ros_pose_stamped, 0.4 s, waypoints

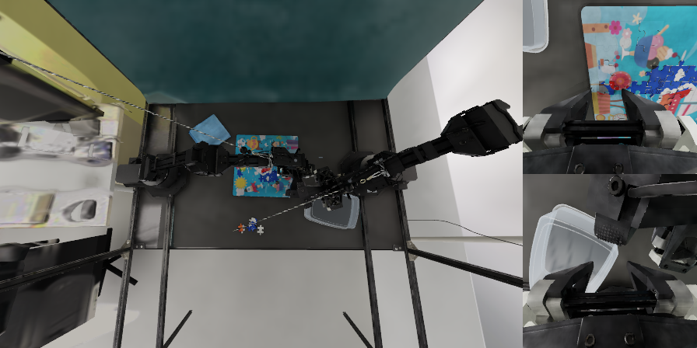R -83 -237 104, 2 -1 -100, 96 28 1, 51. L 1 -137 26, 0 -3 -100, 3 100 -3, 47. Camera -156 -10 807, 20 2 -98, 0 -100 -2
right_pose: {position: {x: -0.0832, y: -0.2366, z: 0.1043}, orientation: {x: 0.601, y: 0.799, z: 0.000, w: 0.010}}
right_gripper: {position: 0.0513}
left_pose: {position: {x: 0.0015, y: -0.1374, z: 0.0264}, orientation: {x: 0.017, y: 1.000, z: -0.015, w: 0.001}}
left_gripper: {position: 0.0470}

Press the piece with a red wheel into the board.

right_pose: {position: {x: -0.0831, y: -0.2367, z: 0.1041}, orientation: {x: 0.601, y: 0.799, z: 0.000, w: 0.010}}
right_gripper: {position: 0.0521}
left_pose: {position: {x: 0.0136, y: -0.1382, z: 0.0320}, orientation: {x: 0.017, y: 1.000, z: -0.015, w: 0.001}}
left_gripper: {position: 0.0475}
